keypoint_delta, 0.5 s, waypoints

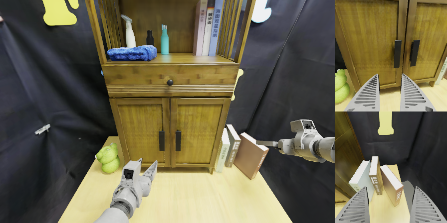R 502 464 491, 9 64 76, 99 0 -12, 119. L -88 493 406, 16 34 93, 98 0 -18, 59. Base. Camera 822, 0 50 87, 100 1 0

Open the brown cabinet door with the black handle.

R500500500500501500500500500 L500500500504500500495500501 B520503500
